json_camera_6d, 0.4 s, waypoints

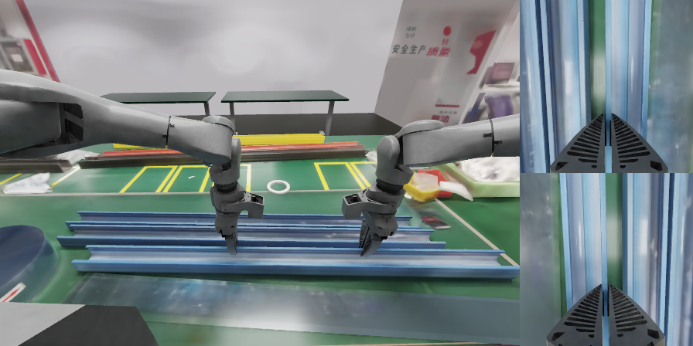R 317 240 639, 1 86 51, 4 -51 86, 7. L -81 240 653, 1 86 51, -3 51 -86, 7. Base. Camera 576, -1 -87 -50
{"right": {"position": [0.317, 0.240, 0.639], "rotation": [-0.999, -0.009, 0.036, 0.036, -0.508, 0.860], "gripper": 0.007}, "left": {"position": [-0.081, 0.240, 0.653], "rotation": [1.000, 0.008, -0.030, -0.030, 0.505, -0.863], "gripper": 0.007}, "base": [0.000, 0.000, 0.000]}

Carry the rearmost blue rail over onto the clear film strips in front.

{"right": {"position": [0.319, 0.250, 0.641], "rotation": [-0.999, -0.007, 0.039, 0.038, -0.503, 0.864], "gripper": 0.000}, "left": {"position": [-0.081, 0.244, 0.656], "rotation": [0.999, 0.009, -0.031, -0.031, 0.504, -0.863], "gripper": 0.000}, "base": [0.000, 0.000, 0.000]}
